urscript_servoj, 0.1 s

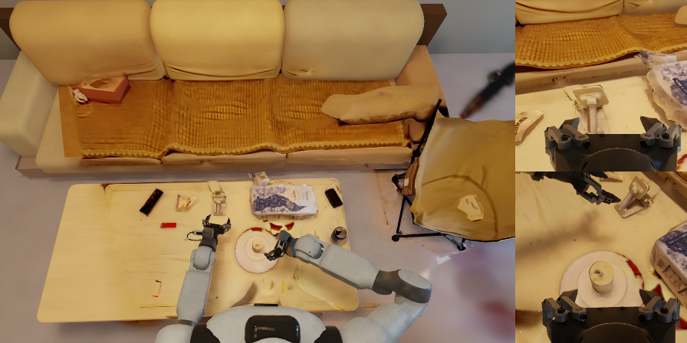R joints -22 45 -50 102 47 -41 -4, 392 -34 193, 25 45 -86, 87 -49 1, 90. L joints 67 -80 -23 -80 -7 20 2, 540 200 136, 80 -13 -59, -16 -99 0, 90. Camera 66 31 1598, 44 -1 -90, 1 -100 1
servoj([-0.3910, 0.7809, -0.8658, 1.7785, 0.8252, -0.7178, -0.0753]) # right
rq_move(0) # right
servoj([1.1613, -1.3937, -0.4037, -1.4043, -0.1257, 0.3466, 0.0382]) # left
rq_move(0) # left

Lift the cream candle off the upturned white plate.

servoj([-0.3693, 0.7982, -0.8834, 1.7584, 0.8115, -0.7262, -0.1046]) # right
